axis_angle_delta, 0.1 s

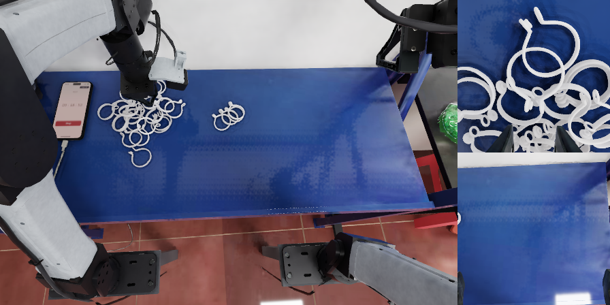R 271 -277 304, 45 0 -89, -2 -100 -1, 98. L 382 157 58, 0 0 -100, -100 -9 0, 31. Camera 51 -1 556, 34 -5 -94, -4 -100 3

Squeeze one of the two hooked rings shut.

right position: 0.0 0.0 0.0
left position: 0.1 -0.3 -1.7; rotation: 0.09 0.31 -0.95 0.5; gripper: 3.0
